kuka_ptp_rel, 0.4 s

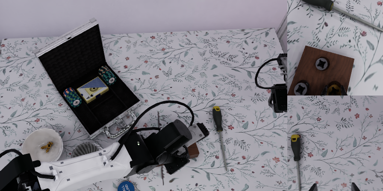R joints 3 89 77 -59 0 3, 344 -378 175, 33 0 -94, 1 -100 0, 44. L joints -64 132 101 -23 0 0, 258 -122 53, 27 -53 -80, -89 -45 -1, 14. Camera 17 -18 811, 50 1 -87, -3 -100 -2

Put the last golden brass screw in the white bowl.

R: GRIP(44.7)
L: PTP_REL {A1 -0.01, A2 -3.08, A3 -0.46, A4 -0.03, A5 -0.02, A6 -0.05}
L: GRIP(13.1)
